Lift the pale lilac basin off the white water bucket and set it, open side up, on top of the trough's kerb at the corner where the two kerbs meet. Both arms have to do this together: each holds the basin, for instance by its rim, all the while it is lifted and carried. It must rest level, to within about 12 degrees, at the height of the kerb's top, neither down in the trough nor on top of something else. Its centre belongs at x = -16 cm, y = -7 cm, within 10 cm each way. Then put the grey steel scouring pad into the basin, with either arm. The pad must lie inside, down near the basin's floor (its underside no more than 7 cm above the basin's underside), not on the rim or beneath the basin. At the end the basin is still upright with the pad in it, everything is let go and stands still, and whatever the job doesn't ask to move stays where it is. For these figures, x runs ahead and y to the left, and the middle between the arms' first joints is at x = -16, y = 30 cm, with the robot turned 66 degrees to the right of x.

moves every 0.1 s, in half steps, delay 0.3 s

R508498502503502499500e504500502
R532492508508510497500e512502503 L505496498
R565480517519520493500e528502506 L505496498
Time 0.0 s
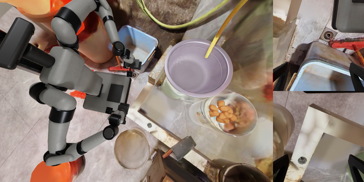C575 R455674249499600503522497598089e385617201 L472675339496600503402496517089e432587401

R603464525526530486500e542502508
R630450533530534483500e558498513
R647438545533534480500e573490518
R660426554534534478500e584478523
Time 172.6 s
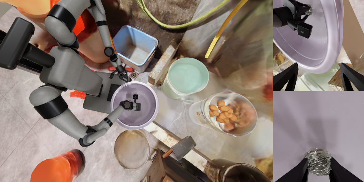C575 R470727263499600501600501492032e417624220 L458680315536573442480566572061e425583401

hold
hold
hold
hold
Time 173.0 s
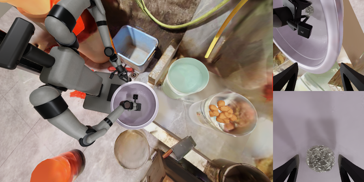C575 R470727262499600501600501492058e417623220 L458680315536573442480566572061e425583401

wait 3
R506486496e500490496
R517446488e500464485
R525392479e498430471
R529348476500502500500e493400462
R519324473e484384462
R502322481e473382468
R485338489e465392475
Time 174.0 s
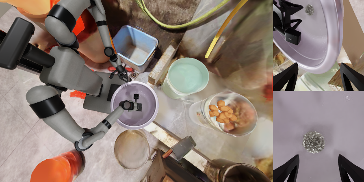C575 R473717261499600501600501493058e417618218 L458680315536573442480566572061e425583401

R474374495e465414484
R475424497e474446490
R484470497e486478496
R489496499
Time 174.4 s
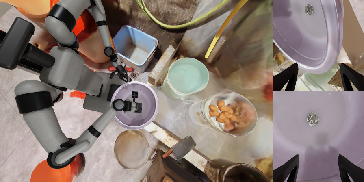C575 R475679259501600501600499492058e413595211 L458680315536573442480566572061e425583401

R489502499
R488504501
R488504501
R489502499
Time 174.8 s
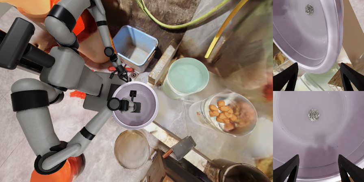C575 R474672258501600500600499492058e410589210 L458680315536573442480566572061e425583401

R491502500
R495502502
hold
hold
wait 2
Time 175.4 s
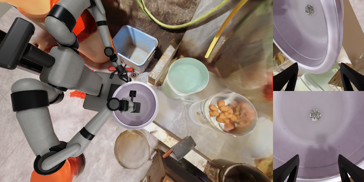C575 R473672258500600500600500491058e410588210 L458680315536573442480566572061e425583401

hold
hold
hold
hold
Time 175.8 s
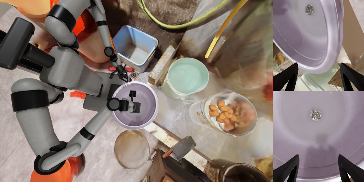C575 R473672258500600500600500491058e410589210 L458680315536573442480566572061e425583401

hold
hold
hold
hold
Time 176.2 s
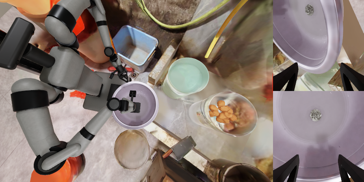C575 R473672258500600500600500491058e410589210 L458680315536573442480566572061e425583401

hold
hold
hold
hold
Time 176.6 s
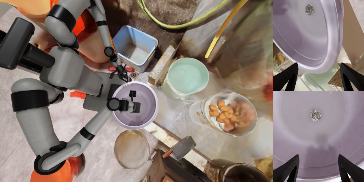C575 R473672258500600500600500491058e410589210 L458680315536573442480566572061e425583401

done
